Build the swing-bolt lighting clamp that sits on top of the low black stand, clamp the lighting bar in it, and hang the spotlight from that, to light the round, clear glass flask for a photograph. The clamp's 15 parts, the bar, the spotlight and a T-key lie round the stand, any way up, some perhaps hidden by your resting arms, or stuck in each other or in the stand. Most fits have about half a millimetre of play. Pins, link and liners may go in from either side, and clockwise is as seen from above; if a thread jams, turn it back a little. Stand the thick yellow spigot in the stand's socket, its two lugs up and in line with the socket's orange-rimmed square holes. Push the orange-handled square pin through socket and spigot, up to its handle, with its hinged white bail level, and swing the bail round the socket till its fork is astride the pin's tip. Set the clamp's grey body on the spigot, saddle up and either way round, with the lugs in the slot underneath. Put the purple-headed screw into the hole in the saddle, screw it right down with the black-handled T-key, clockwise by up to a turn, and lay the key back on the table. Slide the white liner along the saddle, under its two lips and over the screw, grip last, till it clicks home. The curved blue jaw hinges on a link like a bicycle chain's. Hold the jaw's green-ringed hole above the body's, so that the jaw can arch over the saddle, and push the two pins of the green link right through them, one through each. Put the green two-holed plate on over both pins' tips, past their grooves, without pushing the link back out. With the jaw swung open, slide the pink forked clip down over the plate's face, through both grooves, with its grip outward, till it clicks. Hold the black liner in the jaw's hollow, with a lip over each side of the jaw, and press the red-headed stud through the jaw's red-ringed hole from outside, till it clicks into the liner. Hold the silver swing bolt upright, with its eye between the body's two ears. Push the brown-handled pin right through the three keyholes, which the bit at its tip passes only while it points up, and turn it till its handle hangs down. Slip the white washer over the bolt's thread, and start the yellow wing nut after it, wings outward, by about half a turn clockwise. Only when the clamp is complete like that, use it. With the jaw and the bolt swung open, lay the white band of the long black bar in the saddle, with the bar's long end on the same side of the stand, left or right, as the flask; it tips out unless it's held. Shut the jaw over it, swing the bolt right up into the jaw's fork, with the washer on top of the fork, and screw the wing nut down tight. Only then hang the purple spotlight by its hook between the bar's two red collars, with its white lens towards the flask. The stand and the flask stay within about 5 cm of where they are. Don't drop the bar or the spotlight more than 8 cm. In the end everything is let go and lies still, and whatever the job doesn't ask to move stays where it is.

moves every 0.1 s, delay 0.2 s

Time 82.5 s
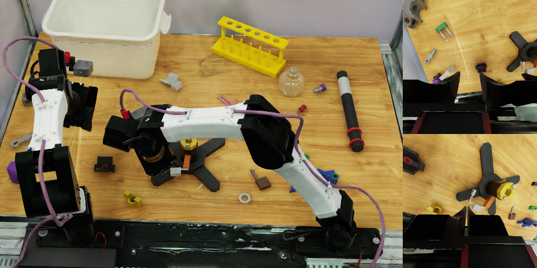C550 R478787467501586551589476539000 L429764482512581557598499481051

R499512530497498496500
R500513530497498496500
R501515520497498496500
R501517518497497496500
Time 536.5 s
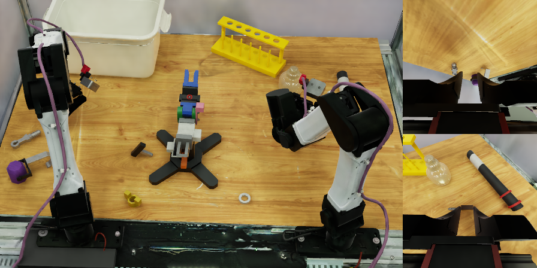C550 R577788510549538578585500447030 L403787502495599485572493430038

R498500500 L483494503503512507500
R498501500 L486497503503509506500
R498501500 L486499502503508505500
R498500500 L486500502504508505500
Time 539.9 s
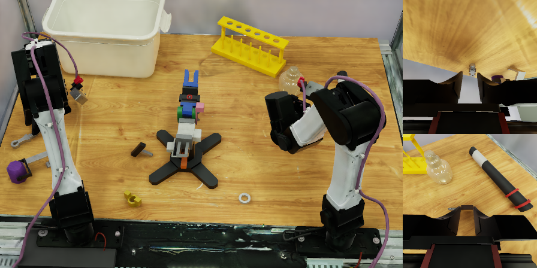C550 R576791512548538579585502448030 L389795506482598491559503419038

R503508495 L502513495497498499500
R501503498 L502511496497498499500
L502511495497498499500
L502511495497498499500
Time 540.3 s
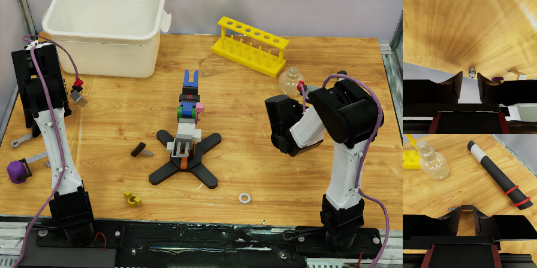C550 R577794510548540578585499448030 L389796505482598490559503419038

L502509496498498499500
L502507497
L501503498
hold
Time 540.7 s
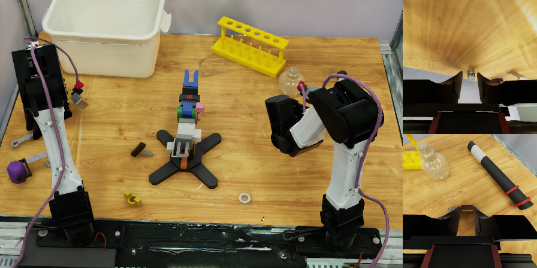C550 R576794510548539578585500448030 L389798504483598488560501420038

hold
R500500500500500500522 L501500499500500500462
R501500500500500500522 L501500500500500500462
R501500500500500500521 L500500500500500500475
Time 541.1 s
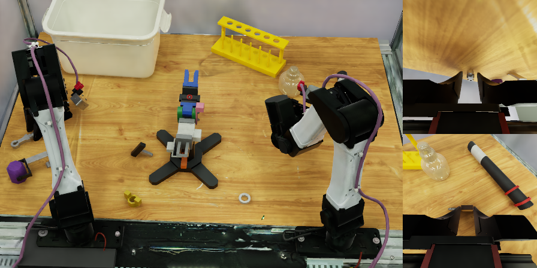C550 R576794510548539578585500448030 L389799504483598488561501421025

L500499501500500500485
L500499500500500500485
L500499500500500500485
hold
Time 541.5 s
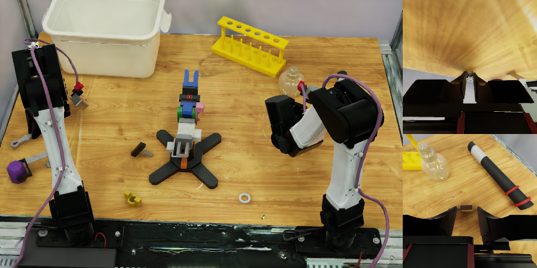C550 R577794510548539578585500448051 L389799504483598488561501421016

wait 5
R493480490 L500484500
R487461480 L500469500
R489462482500493499500 L508457498501502497490
R495471488500489499500 L514446499503503494490
R505492494497488496500 L518446498505504493490
R507507494493484494500 L527448496506505489490
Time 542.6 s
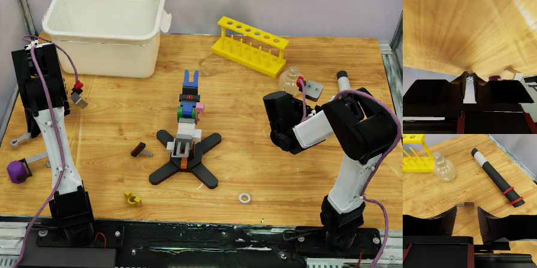C550 R573782507542537583588506452051 L390794503485598485561497421016

R502502499496481496500 L536455493506507485490
R497493504500479499500 L540461491506509483490
R494489507502477500500 L545463491507510481490
R493490508502476499500 L549464490507511479490
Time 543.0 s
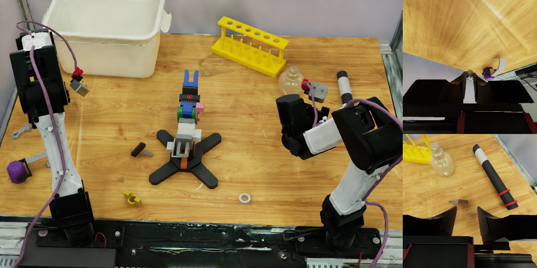C550 R577787504534543584593498463051 L396782500494599490560495420016

R492491507502477499500 L547469489506511480490
R492491507502476499500 L549472486505512478490
R491490507502475499500 L551474485505512478490
R491489506502476499500 L548477485505511479490
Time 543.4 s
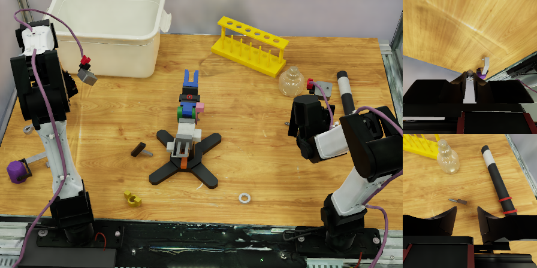C550 R578787505519545587598497480051 L406773498509600496554492416016

R491489505502475499500 L550475484506511478490
R490490504502474499500 L552474484506511477490
R491493503501476499500 L548476485506511478490
R491495502501475498500 L551476485506511477490
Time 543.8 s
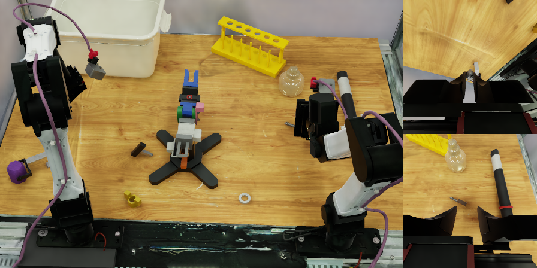C550 R579786506503545589600498497051 L416768494525597499547487413016

R490496501500473498500 L554476484506512476490
R490495501500475499500 L550478485506511478490
R490494501500474499500 L552477484507511477490
R489492504501472499500 L553476483507511475490
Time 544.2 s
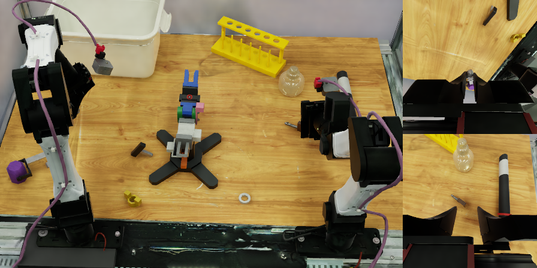C550 R581787505488547588599498515051 L427763491541591501538483409016

R490491505501475499500 L549478485507510477490
R491493504500474499500 L551476485507510476490
R490494502500473499500 L554475484508510475490
R491495501500475499500 L549477485507509477490
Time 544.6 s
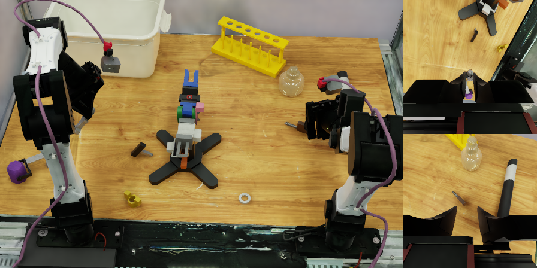C550 R581786506472548583594498533051 L438758487555583501529482406016

R491496500500474500500 L551476484508509475490
R490496498499472500500 L553474485508510474490
R491495499499475500500 L548477486508509476490
R492495498500475501500 L550475487509509474490
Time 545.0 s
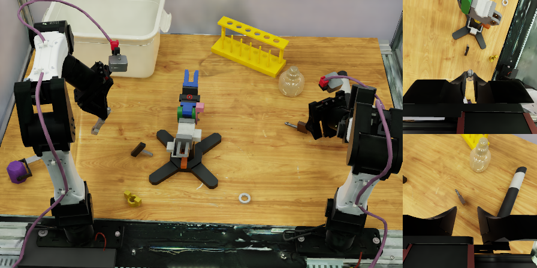C550 R581786507458549576587498550051 L449755483569573500521481404016

R491496495499475501500 L551475486509509473490
R491497494499477502500 L546476489509508475490
R491496494499478502500 L549475489510508474490
R490496493499477503500 L551474489511508472490
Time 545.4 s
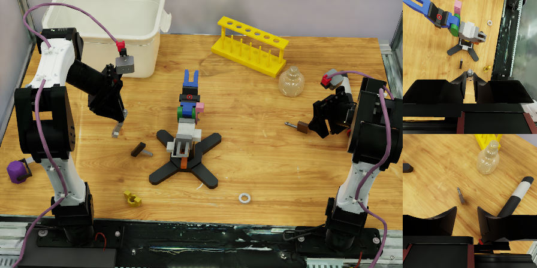C550 R582786508446551566576497565051 L460752479580560497510482402016

R491496494499480503500 L545476491509507475490
R492496494499481503500 L548475490509507473490
R491495491498481504500 L549474491509507472490
R490494492498484504500 L542478491507506475490
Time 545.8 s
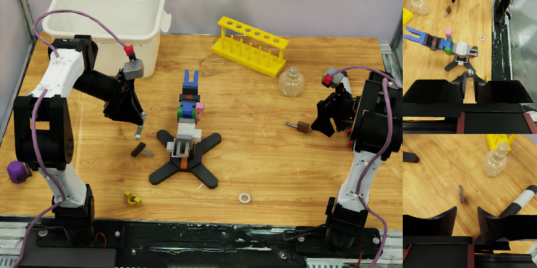C550 R583787508437553557565496576051 L471749475589546495501486401016

R487500494499487505500 L542475491508508474490
R483506494499491506500 L539475494508507474490
R483506496499493506500 L535479493507507477490
R485503497500494506500 L531483493507508480490
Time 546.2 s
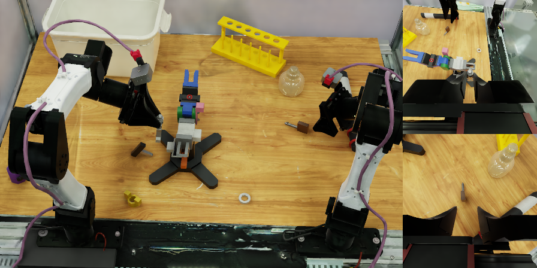C550 R583788507432555549557497582051 L481749472595531494497491401016

R486498498501495505500 L526483496508507482490
R487496499501495505500 L522488497507507484490
R487495498501495505500 L517489495506507487490
R487496498501495505500 L512486497507506489490
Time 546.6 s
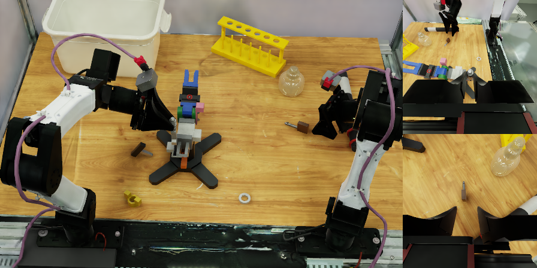C550 R583790507432555548557498582051 L489752471598519493494492400016

R487495498501496505500 L508487497507506491490
R489496498500496505500 L506492494506506492490
R492497498500498504500 L505495493506507493490
R496498498499499503500 L505497492505507494490
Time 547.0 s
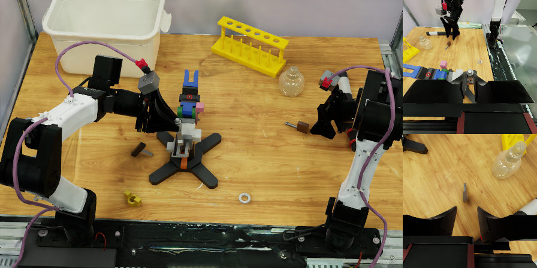C550 R580789507429553547554498584051 L490752472598516493494494400016

R498499498 L505496493505506494490
L505496493504506495490
L505495493504506495490
L505492493504506495490
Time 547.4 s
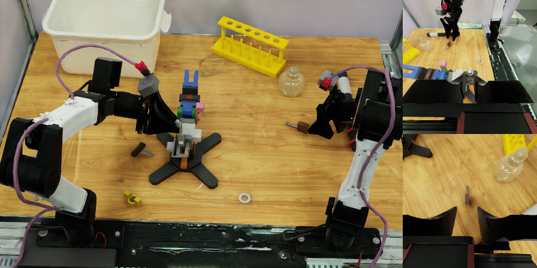C550 R579789507427551546553500585051 L490753472599515493494495400016

L505492493504506495490
L504493493503506496490
L504493492503506496490
L504494493503506496490
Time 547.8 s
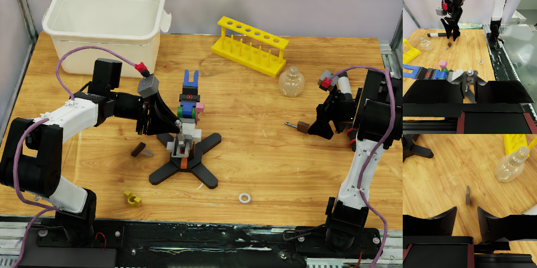C550 R579789506427551546553501585051 L490753472599514493493497400016

L503495495503504497490
L501497498502503498490
hold
hold
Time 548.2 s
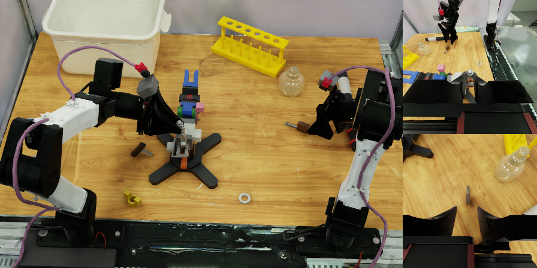C550 R579789506427551546553501585051 L491751470599511488488499401016

hold
hold
hold
hold
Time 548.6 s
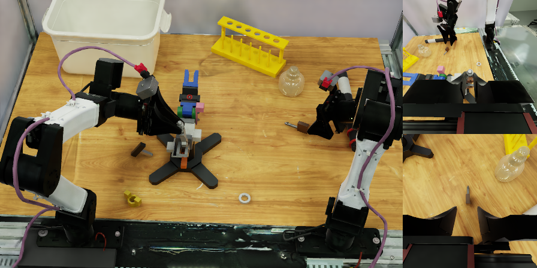C550 R579789506427551546553501585051 L492752470599511487487499401016

hold
L501499501
L501498502
L501498502
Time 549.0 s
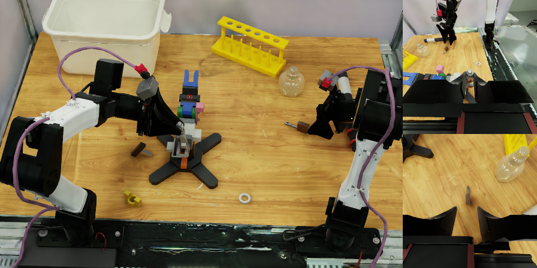C550 R579789506427551546553501585051 L491752469599511487487498401016

R501499501501500499482 L500498503
R501500501501500499482 L500498502
R501500501501500499487 L500498502
L500498502
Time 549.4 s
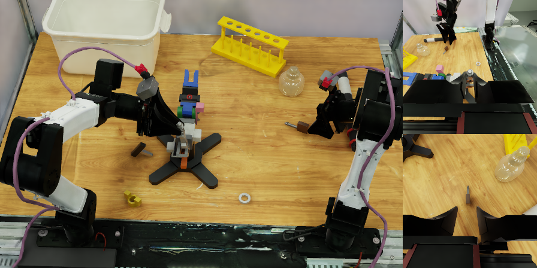C550 R579789506427551546553501585034 L491752469599511487487498401016

L500498502
L500498502
R497507504500499498500
R493513506500499497500
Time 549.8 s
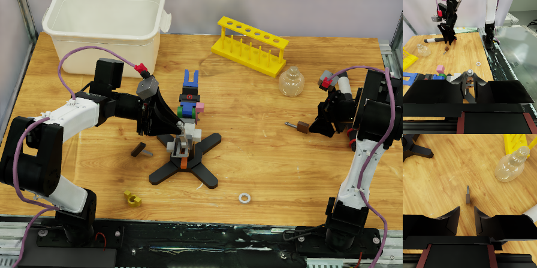C550 R579789506427551546553501585034 L492751470599511487487499401016

R491517507499498497500
R491520507499499497500
R494519505498500498500
R496514503
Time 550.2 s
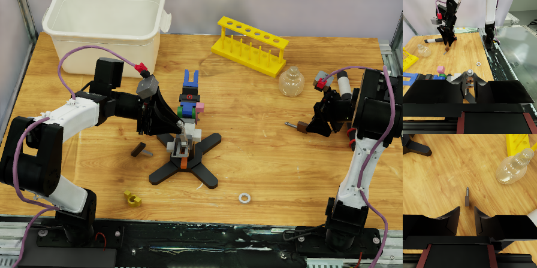C550 R576792508427553544551498586034 L492751470599511487487499401016

R497513501
R497513499
R496515498
R494517497497501501500
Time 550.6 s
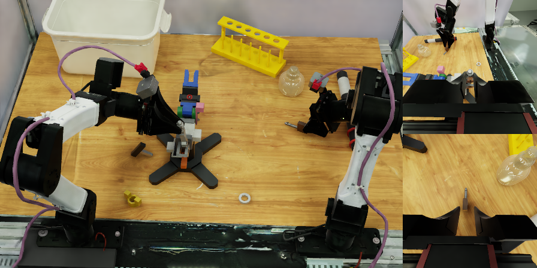C550 R576794510428554544551497586034 L492751470599511487487499401016

R494516496497501501500
R496513496
R497510496
R498508496
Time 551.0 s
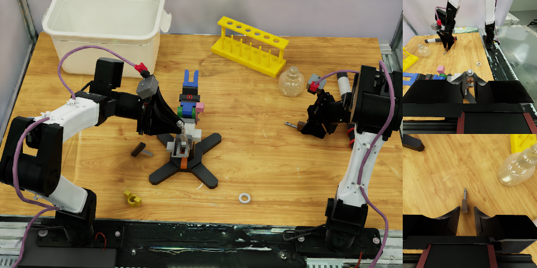C550 R575796511428554544551497586034 L492751470599511487487499401016

R498508495
R498508494497501501500
R497508494497501501500
R498507494
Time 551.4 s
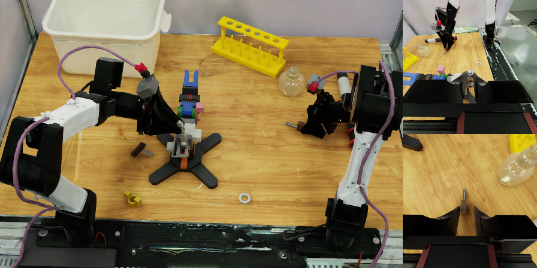C550 R575796511429554545551497586034 L492751470599511487487499401016

R498505496
R500502499
hold
R500500500500500500466
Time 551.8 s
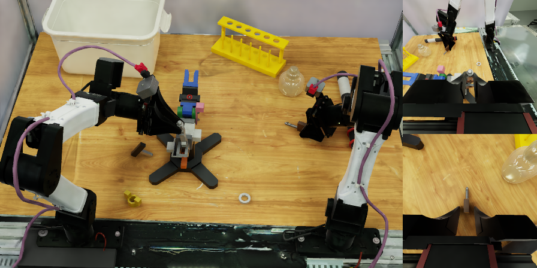C550 R574798509428554544552499586034 L492751470599511487487499401016

R500500500500500500466
R500500500500499500479
R500500500500499500489
R500500500500499500489
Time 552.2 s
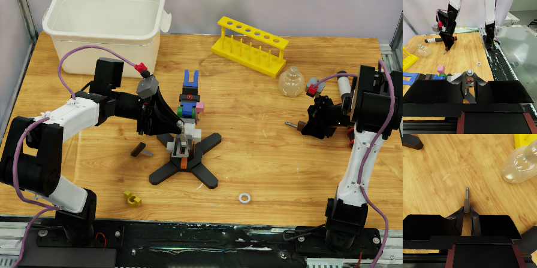C550 R574798510429554544552499585012 L492751470599511487487499401016

R500500500500499500489
hold
hold
hold
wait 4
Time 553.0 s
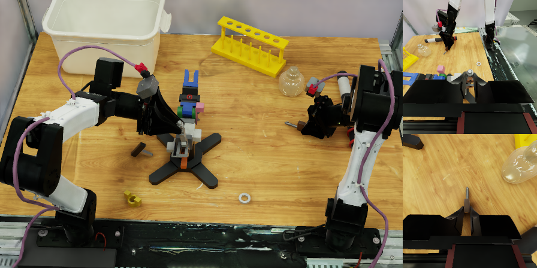C550 R574798510428554544551499586012 L492751470599511487487499401016

R498485498 L500502500
R496470496 L499503500
R494458495 L499504501500499500490
R483457490502497500490 L499504501
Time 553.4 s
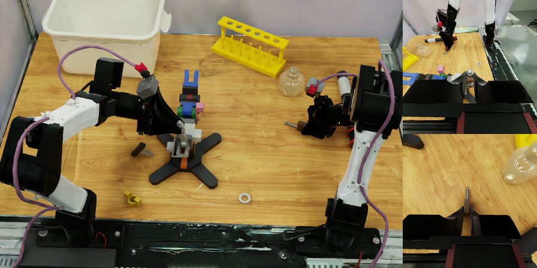C550 R574798509428555542551501586012 L492751470599511487487499401016

R473463485504495500490 L499504501
R465475476502493501490 L499504500
R462484469500494502490 L499504500
R463486468499495503490 L499504500
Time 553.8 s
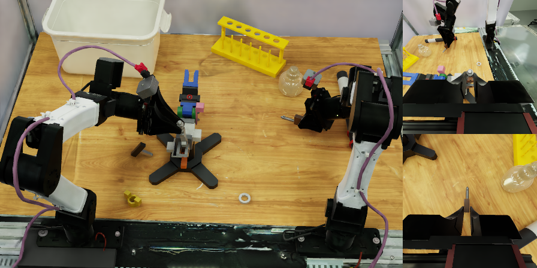C550 R567788505426554539545498589012 L492751470599511487487499401016

R463485470500495503490 L499504500
R464484474501495502490 L499505499
R464483476502495502490 L499505499
R465483477503496502490 L499504499
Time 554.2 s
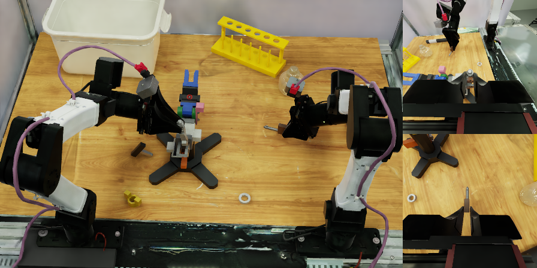C550 R555785494421553530537502593012 L492751470599511488488500401016

R465484478504496502490
R465484478504497503490
R466484480504497503490
R466484481503498503490
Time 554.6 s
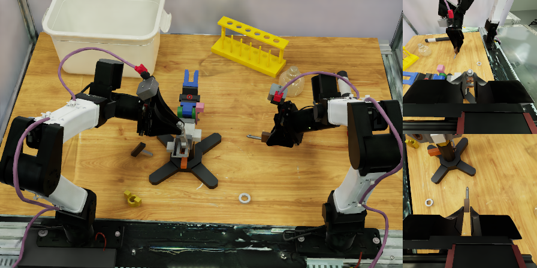C550 R543782485418553522528502596012 L491752470599511488488499401016

R465483482504498503490
R472484487504499503490
R472485487504499504490
R472484487504499504490
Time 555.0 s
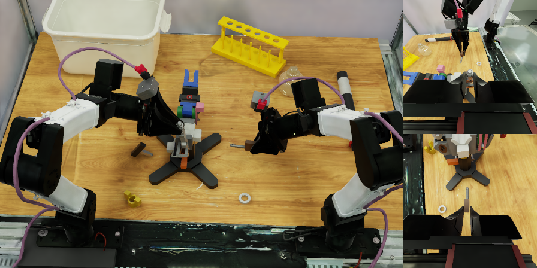C550 R532780476416552515519503598012 L491752470599511488488499401016

R479487492504501504490
R478485492504500504490
R480485495504501504490
R482486497505501504490
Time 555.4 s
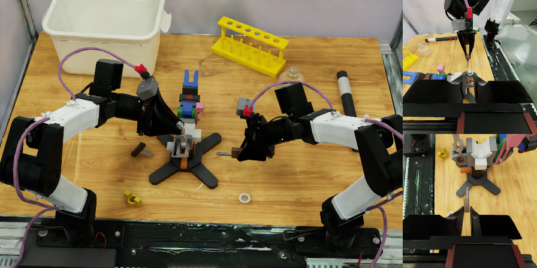C550 R525778470415551511514503599012 L491752470599511488488499401016

R480485497505501504490
R482484502506503505490
R482484504506503505490
R485484505506503505490
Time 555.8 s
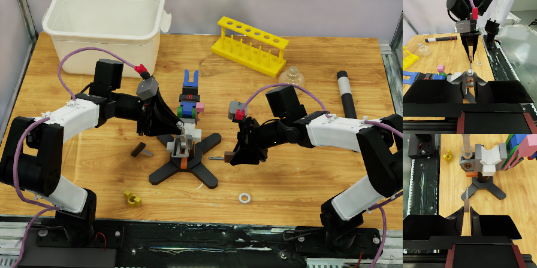C550 R520778466415552508512504599012 L491752470599511488488499401016

R487485509505504505490
R487486511505504505490
R485486512505503505490
R484486512505503505490
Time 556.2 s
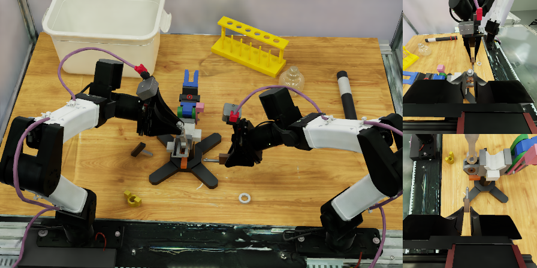C550 R517777465415552508512504599012 L491752470599511488488499401016

R483484513506503506490
R485481514507503506490
R487480514507503507490
R489480514507503506490
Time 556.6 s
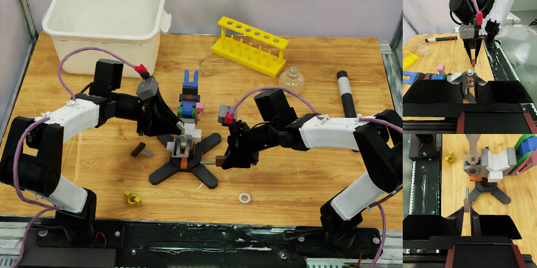C550 R515779464416553507511505599012 L491752470599511488488499401016

R490481513506503506490
R491482513506503506490
R491482512506503506490
R492484511505503506490
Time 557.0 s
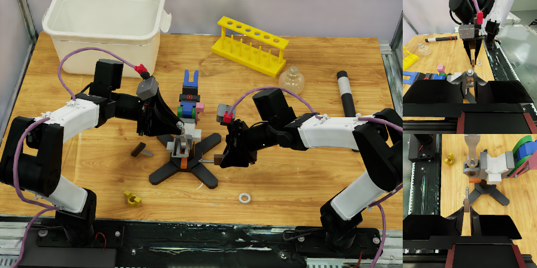C550 R515778465415552508512504599012 L491752470599511488488499401016

R494487508505502505490
R496490505503501503490
R498493503502500502490
R499496500
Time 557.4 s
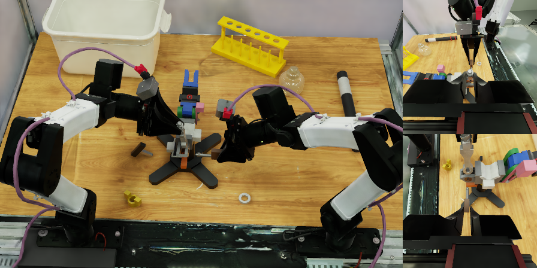C550 R513775468413549512514501599012 L491752470599511488488499401016

R500498499
hold
R501501498
R501502498
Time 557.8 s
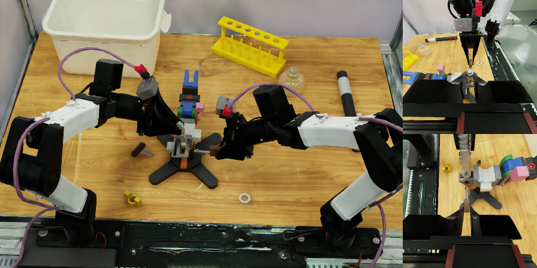C550 R512773468413547513514500599012 L491752470599511488488499401016

R501502498
R501502498
R501502498
R501502498
R501502498
R501502498
R501502498
R501502498
R501502498
R501502498
R501502499
R501502499
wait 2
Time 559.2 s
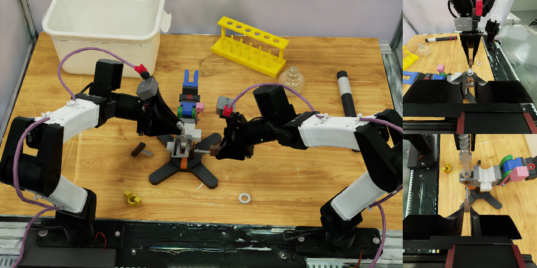C550 R512773468413547512514500599012 L491752470599511488488499401016

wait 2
L499501500
L499502500
L499504499
L499505499
L500505499
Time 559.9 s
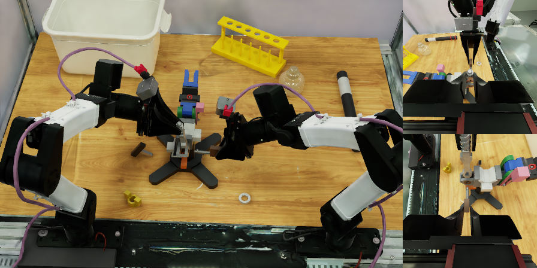C550 R512773468413547512514500599012 L491753470599511488488498401016

L500504501
L500502502
L500502502
L500502501
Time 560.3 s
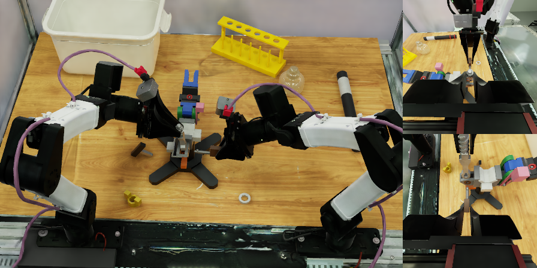C550 R512774468413547512514500599012 L491754469599511488488497401016

L500502501
L500502502
L499502502
L498502502
L498502502
L497502501
L497502501
